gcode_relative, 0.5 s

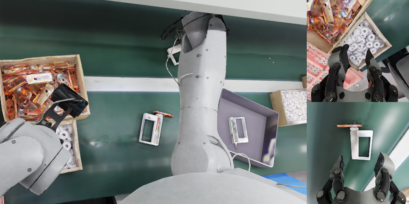R 515 -266 48, 24 -31 -92, -92 -39 -11, 78. L 241 154 112, 22 -18 -96, -64 -77 0, 35. Camera 143 207 840, 23 -39 -89, -10 -92 38

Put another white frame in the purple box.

T1 G91 G1 X7.7 Y-11.2 Z-30.8 A0.0 B0.0 C0.0 S79.7
T2 G91 G1 X0.0 Y0.0 Z0.0 A0.0 B0.0 C0.0 S36.0
